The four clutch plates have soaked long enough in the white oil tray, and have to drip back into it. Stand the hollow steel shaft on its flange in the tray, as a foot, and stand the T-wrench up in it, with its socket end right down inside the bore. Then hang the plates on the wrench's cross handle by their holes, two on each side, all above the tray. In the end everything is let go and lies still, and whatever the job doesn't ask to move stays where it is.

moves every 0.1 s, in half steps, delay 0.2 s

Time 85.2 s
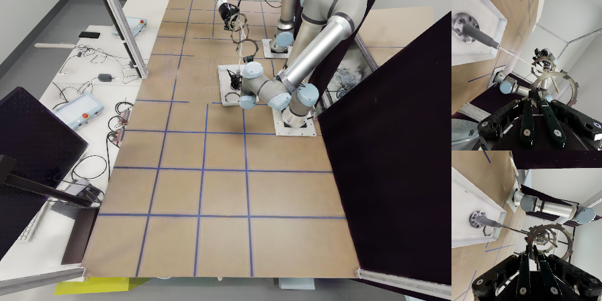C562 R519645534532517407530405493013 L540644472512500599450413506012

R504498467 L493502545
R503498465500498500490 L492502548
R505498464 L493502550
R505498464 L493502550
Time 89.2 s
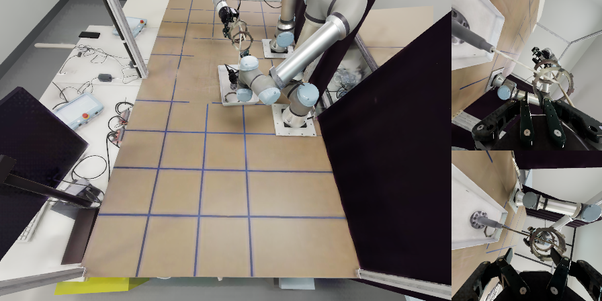C562 R519649533533518407530405492087 L537648486512500599451413506027

R497500508
R497500508
R498502510
R497502508
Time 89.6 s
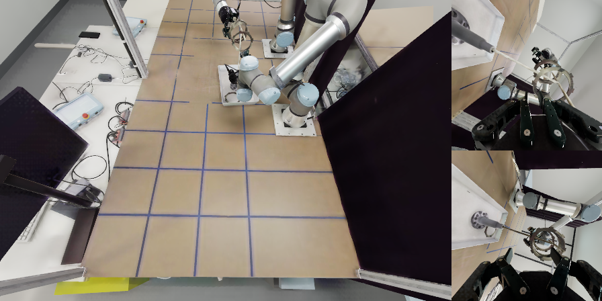C562 R519649534533518407530405492087 L537648486512500599451413506027

R496502506
R497502504
hold
hold
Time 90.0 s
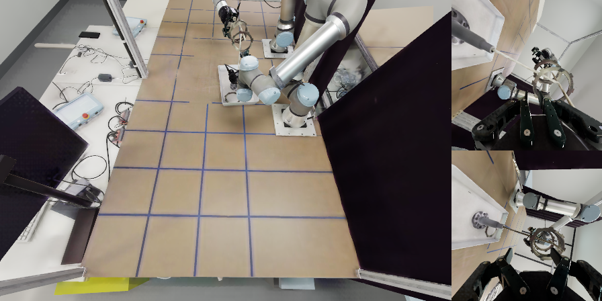C562 R519649535533518407530405492087 L537648486512500599451413506027

L502508499496506497500
L502526495488516493500
L499546489479528488500
L498552486476530487500
L497542488480524490500
L498528490486516493500
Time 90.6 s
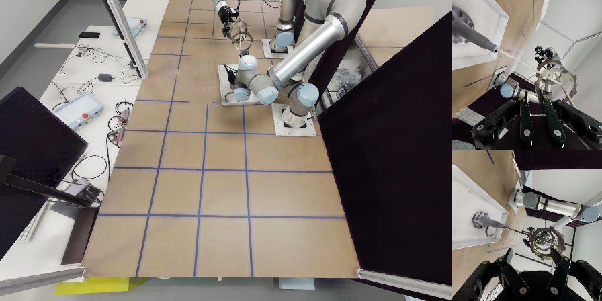C562 R518650535533518407530405492087 L538651485517504598449415512027

L497516495491508495500
L498508496495504498500
L499504498
hold
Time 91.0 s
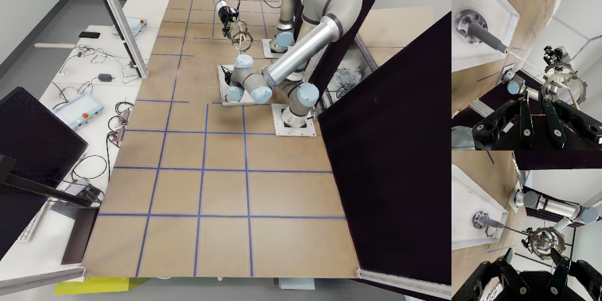C562 R518650535533518407530405492087 L537655484525510596447418522027

L503506501
L508514503496504497500
L517526503491508495500
L529544504484514494500
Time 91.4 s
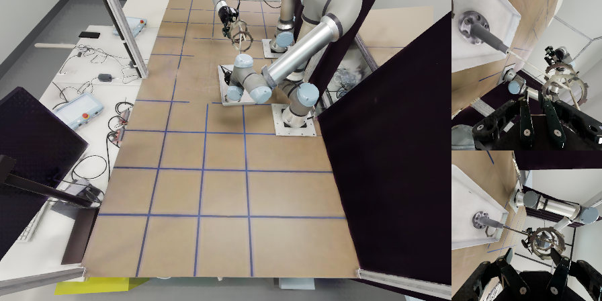C562 R518650535533518407530405492087 L537655484526511596447418523027

L540562505476520491500
L548582504466524489500
L555600500459528488500
L558616497449528486500
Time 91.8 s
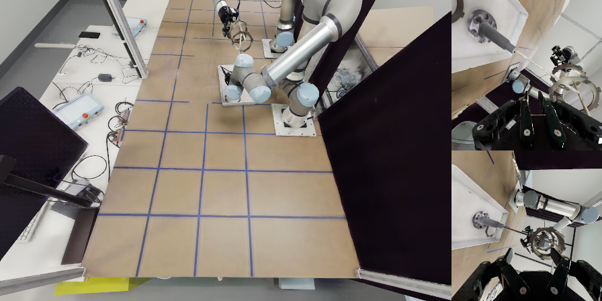C562 R518650535533518407530405492087 L541661484532517593447422533027

L557630491441528488500
L552640484430526489500
L544648475423522492500
L533652467416518495500
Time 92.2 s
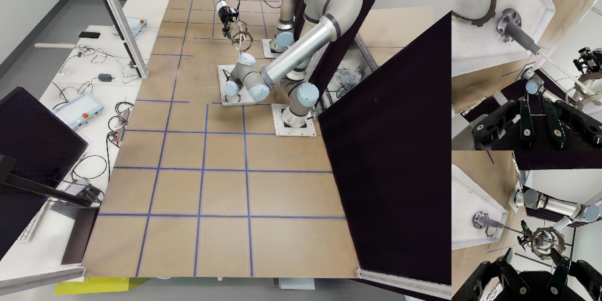C562 R518650535533518407530405492087 L547675484545534583448435555027

L519652460411510500500
L505648454410502505500
L488640451408494512500
L473628448409486518500
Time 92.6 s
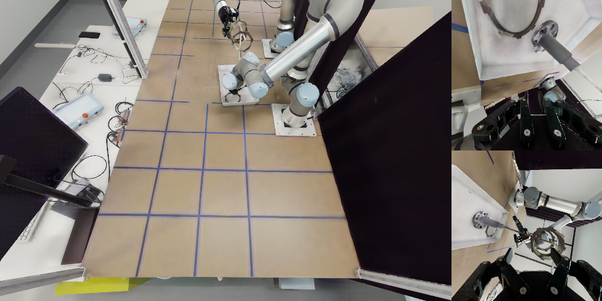C562 R518650535533518407530405492087 L551694479551559562452460578027

L460614448413480526500
L447596450415472531500
L438578454422466537500
L434560458430462540500
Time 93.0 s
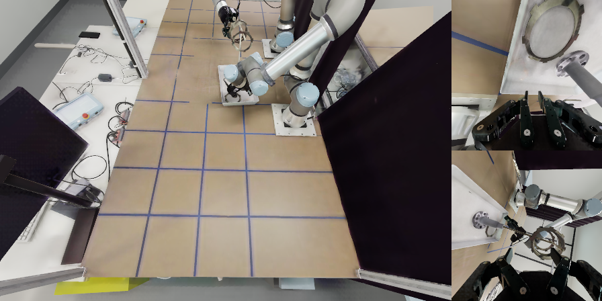C562 R518650535533518407530405492087 L548709473543582537450487585027

L432544464438460542500
L434530467447460543500
L437518474456460543500
L444508480464464541500
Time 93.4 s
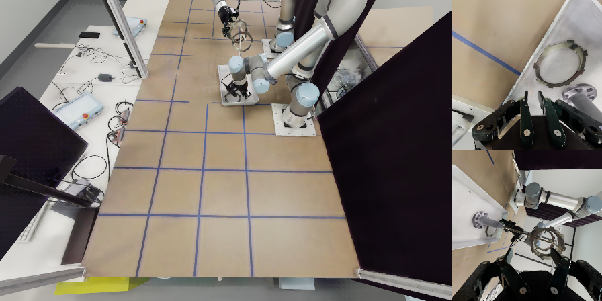C562 R518650535533518407530405492087 L539716468524596516438502578027

L453500485472468535500
L464496488479474530500
L474496492486480522500
L485498496491488513500
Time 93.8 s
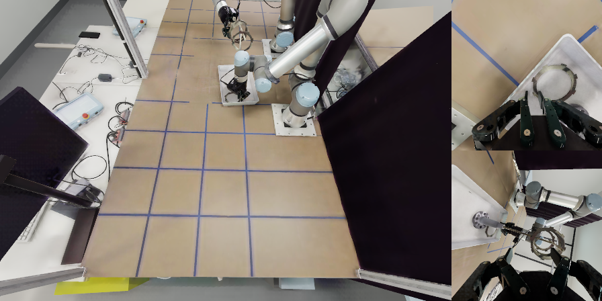C562 R518650535533518407530405492087 L532717466506600503426502568027

L492498497496494506500
hold
hold
hold
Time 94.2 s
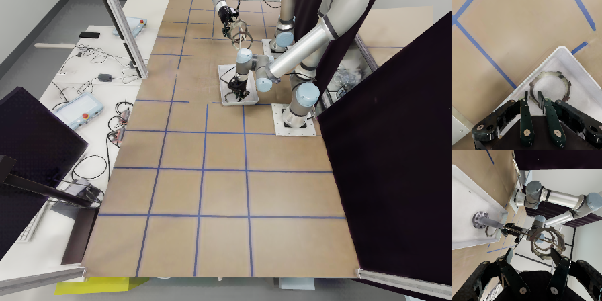C562 R518650535533518407530405492087 L530717465500600500423500564027

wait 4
L502510499500500500495
L502518499500502500495
L501524497500502500495
L501526497
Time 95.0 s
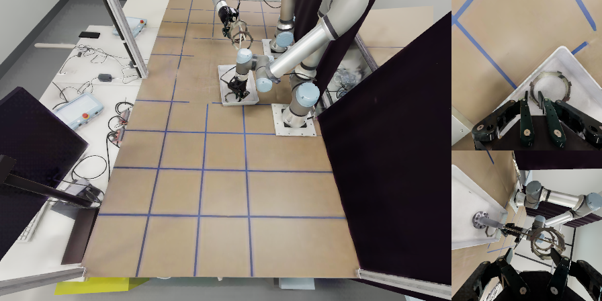C562 R518650535533518407530405492087 L530717465500600500423500564027

L499526498
L500520500
L500516500
L500510500
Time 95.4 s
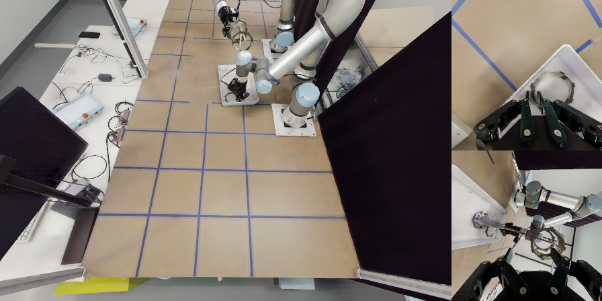C562 R518650535533518407530405492087 L530720465500600500423500564022

L500508500
L500504500499500503478
L500504500499500503478
L500502500498500501478
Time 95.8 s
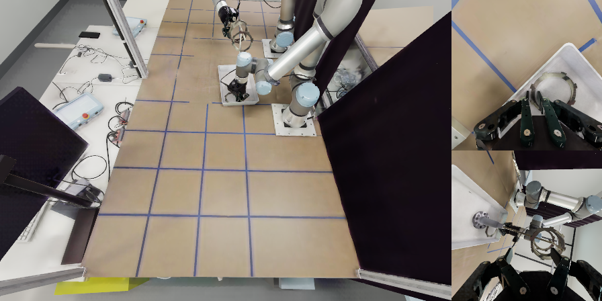C562 R518650535533518407530405492087 L530722465500600500424500564022

hold
L501502502500500500488
L501502502500500500488
L501498502500500500488
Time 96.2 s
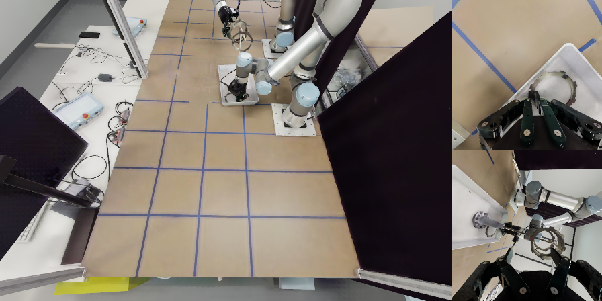C562 R518650535533518407530405492087 L530722465500600500424500564012

L501494502
L501482502
L501470502
L498458501
L496460500
L497468499
